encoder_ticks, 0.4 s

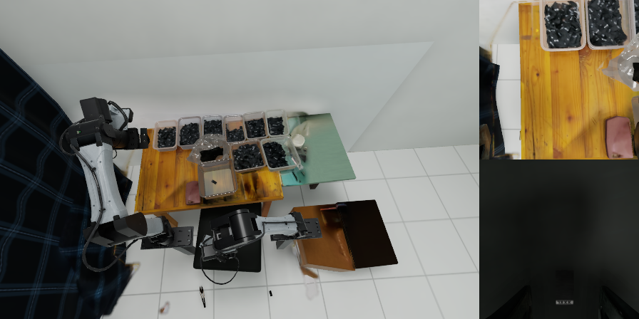R joints 100 140 50 14 9 31, -34 70 289, 11 25 -96, 92 -38 1, 47. L joints 14 76 99 -83 5 12, 275 316 799, 51 3 -86, 2 -100 -3, 98. Camera -178 -47 1428, 49 -1 -87, -6 -100 -2
3189,3644,2613,2204,2152,2406,47,2205,2914,3179,1103,2107,2180,98

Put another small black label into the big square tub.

3186,3665,2618,2231,2156,2414,41,2205,2914,3179,1103,2107,2180,98
